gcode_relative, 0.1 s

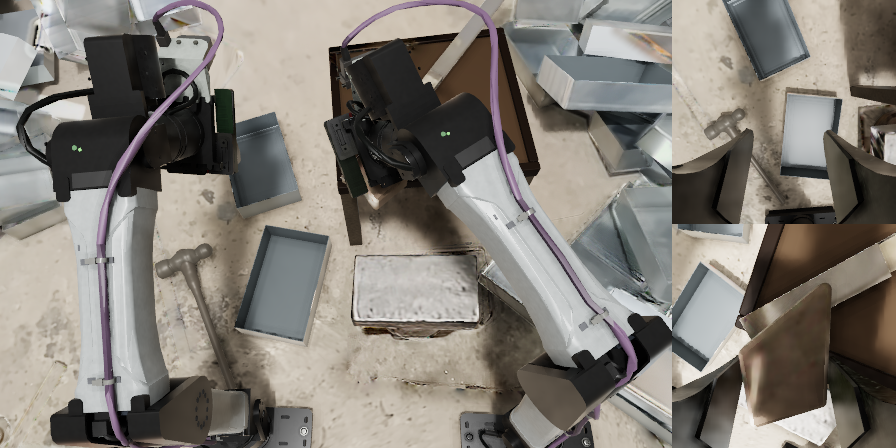R 339 10 294, 52 31 -80, 45 -89 -6, 68. L 343 231 338, 65 -7 -76, -10 -100 0, 58. Camera -9 -3 884, 40 10 -91, 4 -99 -10

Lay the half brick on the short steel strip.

T1 G91 G1 X1.2 Y0.2 Z-3.1 A-0.2 B0.3 C-0.2 S27.3
T2 G91 G1 X0.0 Y0.0 Z0.0 A0.0 B0.0 C0.0 S58.2
